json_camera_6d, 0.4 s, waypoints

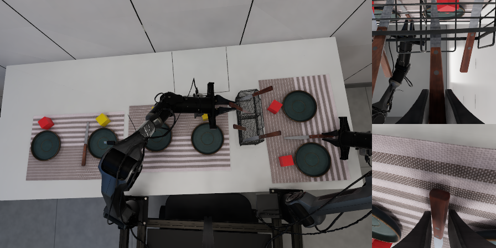R 571 50 916, -36 -6 93, 9 99 10, 15. L 158 -62 791, 97 1 22, -3 -98 19, 15. Camera 979, -9 -19 -98
{"right": {"position": [0.571, 0.050, 0.916], "rotation": [0.929, -0.121, 0.350, 0.092, 0.991, 0.097], "gripper": 0.015}, "left": {"position": [0.158, -0.062, 0.791], "rotation": [-0.222, 0.192, 0.956, -0.033, -0.981, 0.190], "gripper": 0.015}}

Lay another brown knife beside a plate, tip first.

{"right": {"position": [0.570, 0.052, 0.924], "rotation": [0.927, -0.127, 0.352, 0.102, 0.991, 0.090], "gripper": 0.009}, "left": {"position": [0.129, -0.067, 0.735], "rotation": [-0.205, 0.202, 0.958, -0.028, -0.979, 0.201], "gripper": 0.010}}
